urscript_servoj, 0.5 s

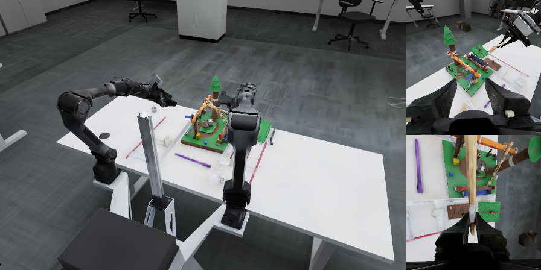R joints 13 93 -75 14 52 -86, 379 -161 226, 41 21 -89, 91 -3 41, 11. L joints -6 68 -48 -62 37 72, 322 132 278, 63 -58 -52, -68 -73 0, 59. Camera -614 -423 926, 72 31 -62, 38 -92 -1
servoj([0.2208, 1.6221, -1.3066, 0.2495, 0.9048, -1.4965]) # right
rq_move(226) # right
servoj([-0.1106, 1.1849, -0.8399, -1.0815, 0.6445, 1.2518]) # left
rq_move(103) # left

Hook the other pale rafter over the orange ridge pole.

servoj([0.2061, 2.1271, -1.6860, 0.6902, 1.1707, -1.6797]) # right
rq_move(255) # right
rq_move(102) # left
